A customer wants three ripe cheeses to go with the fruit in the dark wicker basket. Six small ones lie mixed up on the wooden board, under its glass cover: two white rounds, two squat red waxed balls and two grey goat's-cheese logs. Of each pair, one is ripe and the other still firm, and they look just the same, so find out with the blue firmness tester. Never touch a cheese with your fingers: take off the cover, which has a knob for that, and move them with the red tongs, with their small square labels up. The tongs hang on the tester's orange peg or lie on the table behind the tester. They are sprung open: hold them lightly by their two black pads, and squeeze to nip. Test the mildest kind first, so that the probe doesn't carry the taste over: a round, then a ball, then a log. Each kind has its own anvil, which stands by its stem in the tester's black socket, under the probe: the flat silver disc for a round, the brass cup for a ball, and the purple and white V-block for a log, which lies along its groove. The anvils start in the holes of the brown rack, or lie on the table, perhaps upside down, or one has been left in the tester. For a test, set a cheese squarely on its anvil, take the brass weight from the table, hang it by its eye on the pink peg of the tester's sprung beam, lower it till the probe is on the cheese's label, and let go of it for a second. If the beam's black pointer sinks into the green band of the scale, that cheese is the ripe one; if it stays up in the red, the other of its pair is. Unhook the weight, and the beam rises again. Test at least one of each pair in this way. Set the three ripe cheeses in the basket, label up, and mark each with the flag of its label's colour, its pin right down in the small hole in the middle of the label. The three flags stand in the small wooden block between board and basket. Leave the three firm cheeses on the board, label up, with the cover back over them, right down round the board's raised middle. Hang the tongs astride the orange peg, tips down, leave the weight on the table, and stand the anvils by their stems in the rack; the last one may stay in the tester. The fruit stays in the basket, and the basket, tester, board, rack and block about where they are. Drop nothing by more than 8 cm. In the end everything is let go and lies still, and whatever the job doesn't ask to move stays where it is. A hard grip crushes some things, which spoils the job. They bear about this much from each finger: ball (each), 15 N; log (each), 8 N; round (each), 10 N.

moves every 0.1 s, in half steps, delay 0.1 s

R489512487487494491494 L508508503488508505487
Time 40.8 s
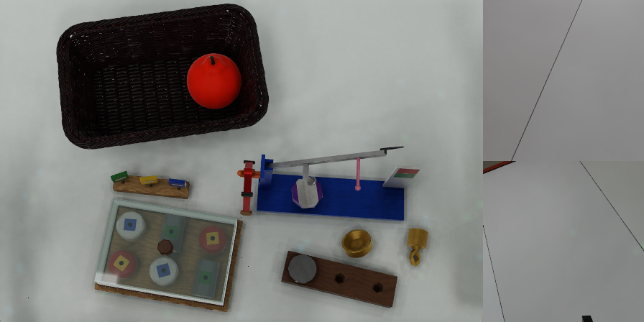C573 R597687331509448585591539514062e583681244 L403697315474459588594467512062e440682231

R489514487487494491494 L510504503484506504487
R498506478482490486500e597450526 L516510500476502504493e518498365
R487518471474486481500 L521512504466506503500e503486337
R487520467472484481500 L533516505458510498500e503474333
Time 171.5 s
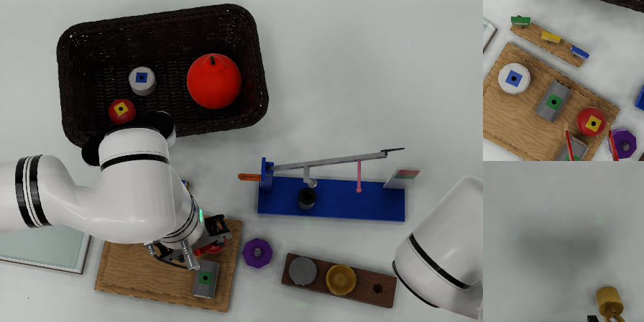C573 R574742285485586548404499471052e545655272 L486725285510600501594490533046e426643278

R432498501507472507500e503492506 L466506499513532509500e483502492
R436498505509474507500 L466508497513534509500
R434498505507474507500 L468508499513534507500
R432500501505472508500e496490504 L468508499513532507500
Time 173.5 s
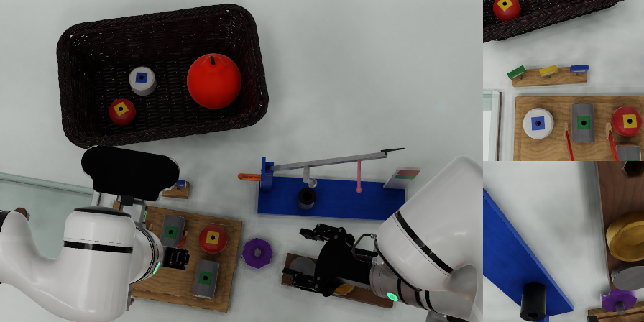C573 R518743286434570528460499408052e540645275 L473728284503598517599500483046e418641274

R491500509
R490500505502496500500
R488502501502494502500e522488514
R486502499500494502500e530486519
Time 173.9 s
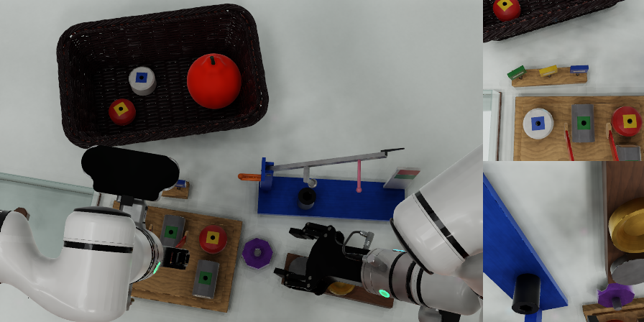C573 R515743286432569525464500407052e543643277 L473728284503598517599500483046e418641274

R493500507500496500500
R495500507
R496500502e515494509
Re517494508
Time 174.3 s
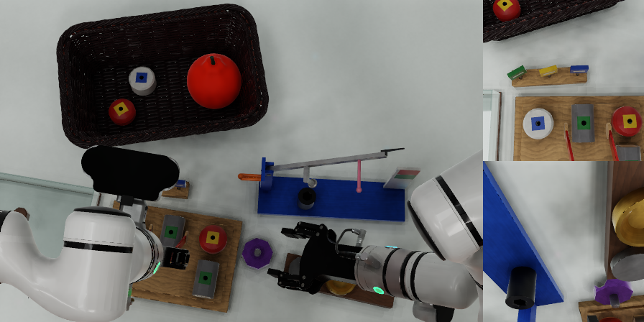C573 R513744287431568523468500405052e546641279 L473728284503598517599500483046e418641274

R502498504
hold
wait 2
R492524501 L501526506
R482550502 L499550512
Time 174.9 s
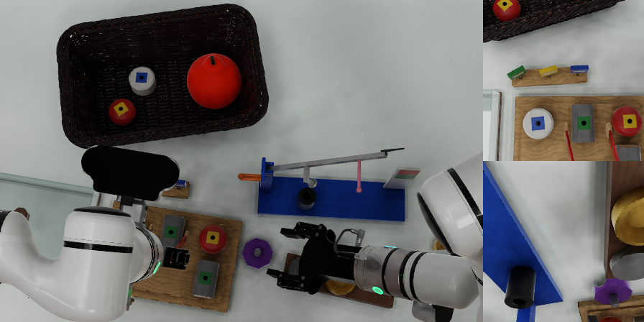C573 R512744287431568524467500405052e548641280 L473729285503598518599500483046e418642274

R470558499 L499546506
R462552502e519530494 L500532504
R468536503e528518501 L502516502498500500485
R487524507 L500506498498500500485
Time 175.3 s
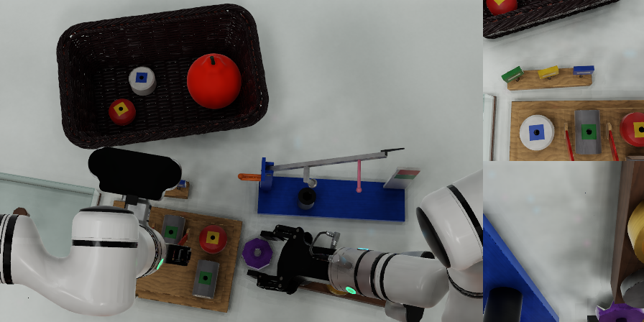C573 R506754288431568523468500405052e549647278 L473736287503598518599500483044e418645272

R495512507500500500460 L502500498500500500489
R496504498500500500460 L502500498500500500491
R500502496500500500460 L500500498500500500491
R502502496500500500460 L500502498500500500491
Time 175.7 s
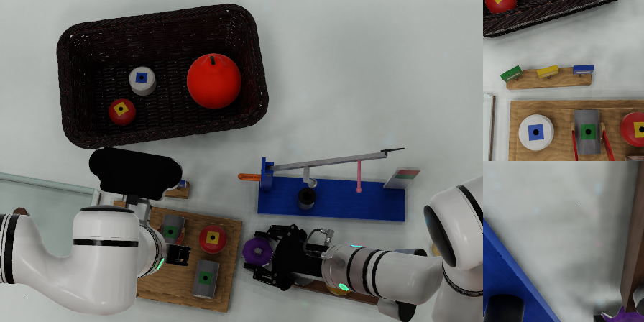C573 R504756289431568524467500406042e551648278 L473736287503598517599500483040e418646272

R500502496500500500460
R500494496
R500484496
R500454502e516456522 L500460500
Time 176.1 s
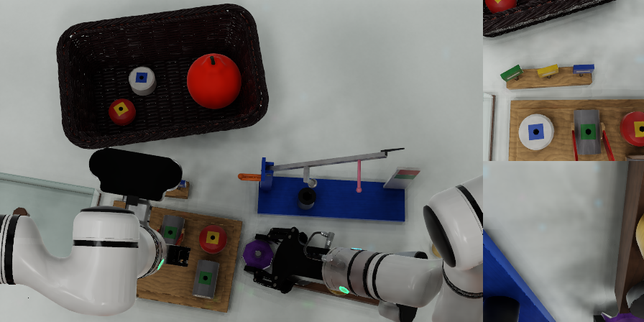C573 R505756288431569523467499405042e551647279 L473737286503598517599500483040e418645272

R499428510e515434529 L500420500
R504452516 L499442508
R499482514 L496484504
R501496506
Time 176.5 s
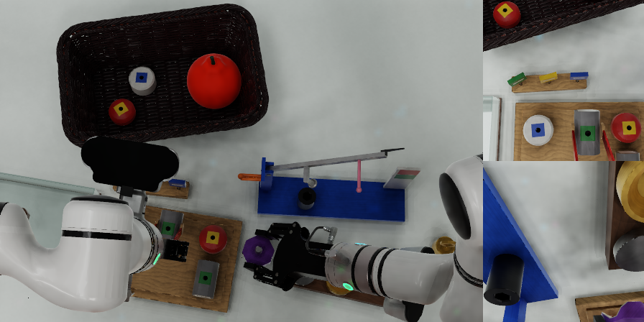C573 R504747288431568523467500405042e552639282 L473727286504598517599499483040e418640274

R500496504
R500498504
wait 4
R526496495498508500490
R551492491498514498490
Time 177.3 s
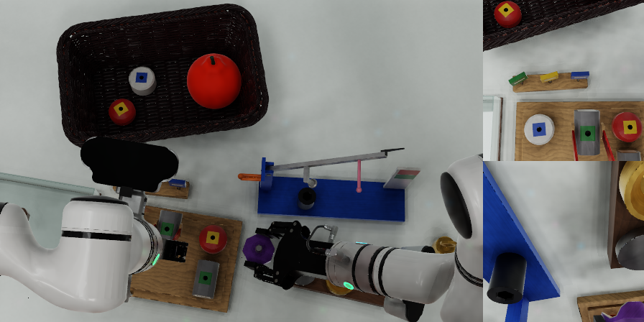C573 R505746289431568525466500406042e553640282 L473727286503598517599500483040e418640274

R567496487496518498490
R565494489496520500490
R565494487496520498490
R563494490496520498490
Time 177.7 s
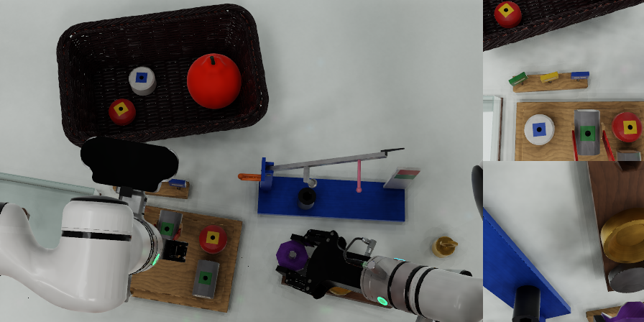C573 R518745286435569531455498411042e561641283 L473727286503598517599500483040e418640274

R565494489498520498490
R567494487498518498490
R565494487496518498490
R563496488496518500490
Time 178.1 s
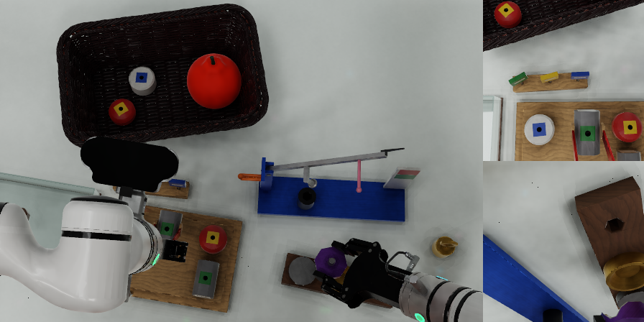C573 R531743284440570538444497417042e569644283 L473727286503598517599500483040e418640274

R563498486496520500490
R565498485496520498490
R565498485496518498490
R565500485498518498490e535520484
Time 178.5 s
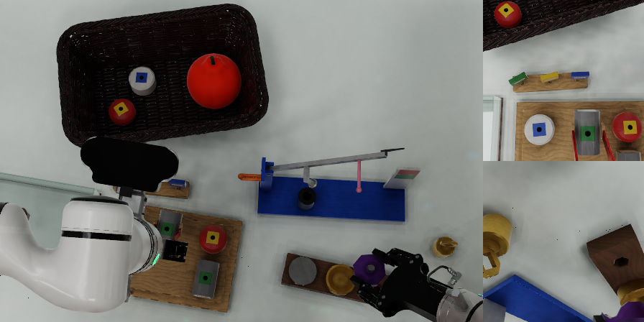C573 R544742281446572544433496426042e578647281 L473727286503598517599500483040e418640274

R565502485496520498490e532520483
R563502484496518500490
R565500485496518500490
R565500485496520498490
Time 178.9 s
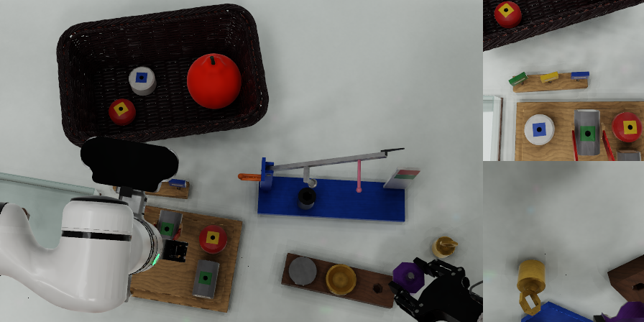C573 R557742279453573549424495435042e586650277 L473727286503598517599500483040e418640274

R565500485498518498490
R565502483498518498490
R539502490480544522490
R512500497463568548490
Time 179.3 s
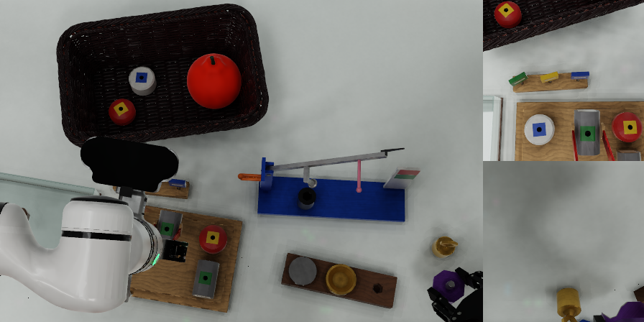C573 R570743276460574554414490450042e594651274 L473727286503598517599500483040e418640274

R502500500461572552490
R506500499461572550490e525488491
R504500498461572552490e521488492
R502500498461572552490
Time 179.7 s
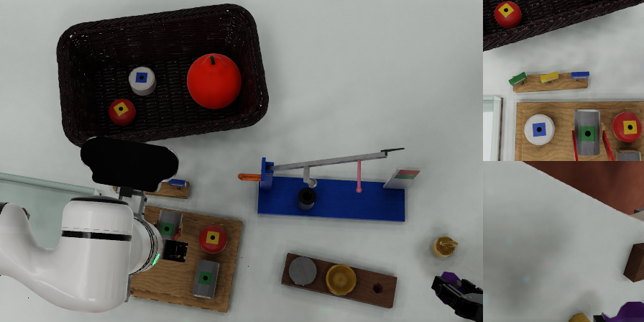C573 R570742276460574554416447510042e601647272 L473727286503598517599500483040e418640274

R504502498459572552490
R504502498461572550490
R504500498461572550490
R504500496459572552490
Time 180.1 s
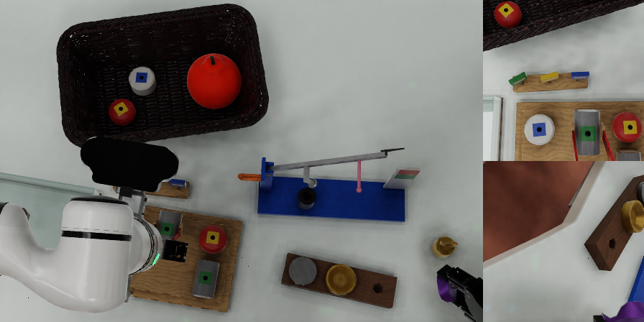C573 R570742276460574554464433565042e607644269 L473727286503598517599500483040e418640274

R504500498461572552490
R504502498461572552490
R504502496459572550490
R504502496461572550490
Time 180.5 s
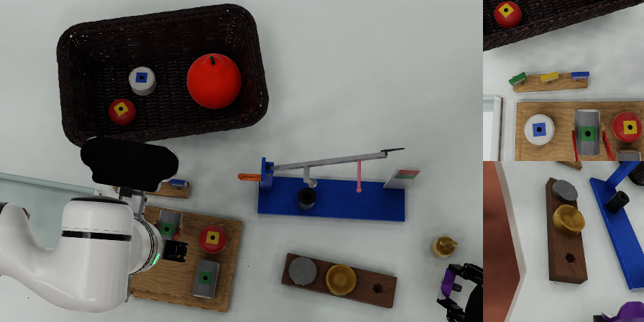C573 R570742276460574554532456584042e612642265 L473727286503598517599500483040e418640274

R502500496461572552490
R504502496459572552490e515492486
R502510500490538537490e511528471
R498516502518506522490
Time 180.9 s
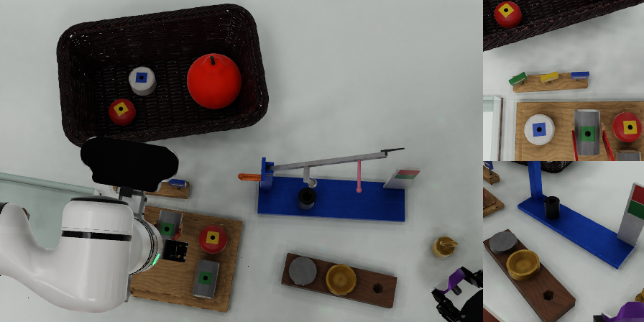C573 R571742277460572556580498560042e616642261 L473727286503598517599500483040e418640274

R491522491522500522490
R487520493526500521490
R487522491526498521490
R487522491524498522490
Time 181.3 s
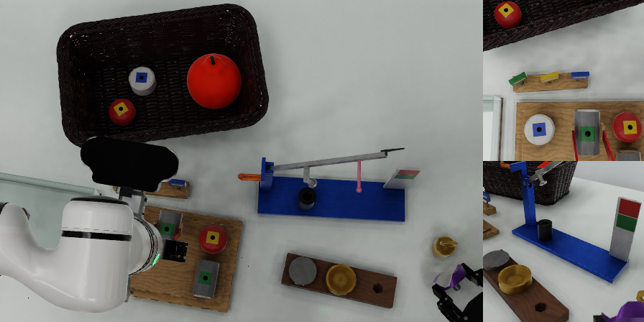C573 R571746278451554568581499559042e616656248 L473727286503598517599500483040e418640274

R485530493520500516490
R485540491513500513490
R485532491505500510490
R487520493
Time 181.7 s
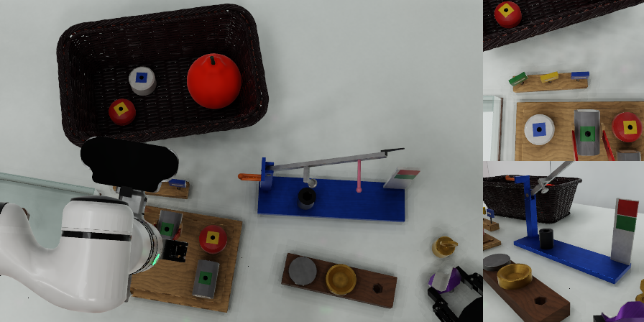C573 R571752278446540574581499559042e610670235 L473727286503598517599500483040e418640274

R492510497500500502514
R494504497500500500513
R496502498500500500511
hold
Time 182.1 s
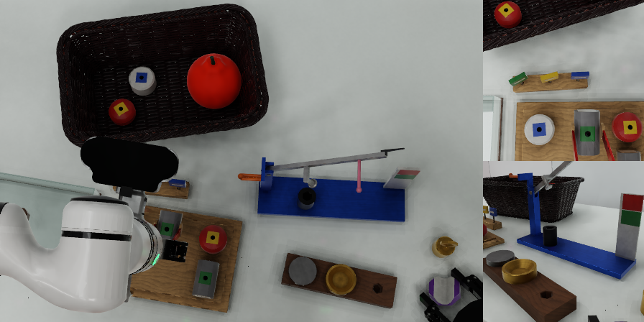C573 R570754277446539574581500559052e607672232 L473727286503598517599500483040e418640274

hold
R496502498
hold
R498482498
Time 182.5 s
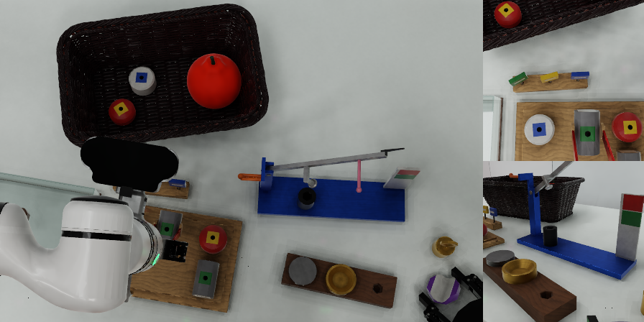C573 R570754277445539574580499559053e608672233 L473727286503598517599500483040e418640274

R500462500498500498500
R508464503487500489500
R512476503476500480500
R515482505472500479500
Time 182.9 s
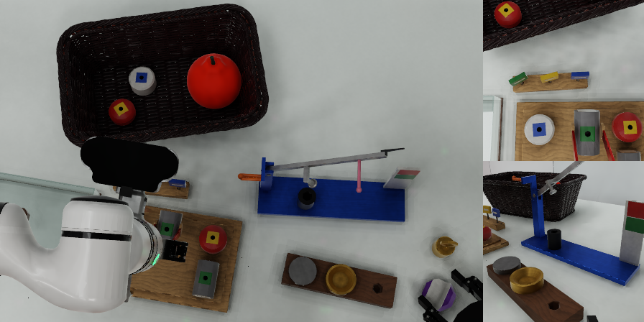C573 R568749276448547571581501559053e613664241 L473727286503598517599500483040e418640274

R515486505472500479500
R513488505471498477500
R513486505473498477500
R513486505474500479500
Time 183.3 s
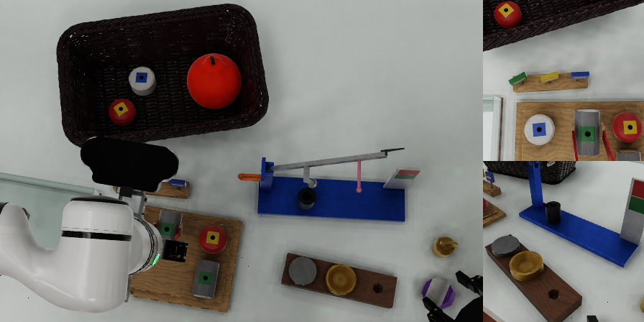C573 R570747275456569558580501559053e616647256 L473727286503598517599500483040e418640274

R510488501472500479500
R508486503474498479500
R509486505474498479500
R508486503473500477500
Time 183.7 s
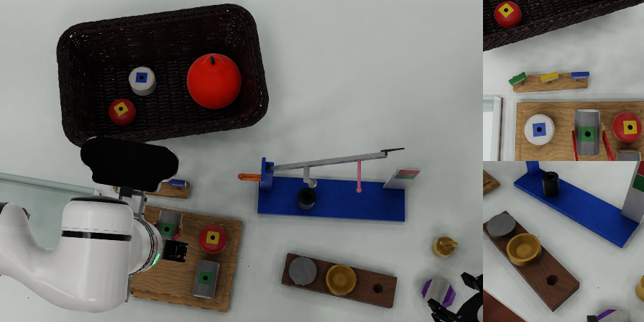C573 R571745273468585541581502559053e611632269 L473727286503598517599500483040e418640274

R506484503473498477500
R504486502472498479500
R502486504474498481500
R500486502474496479500
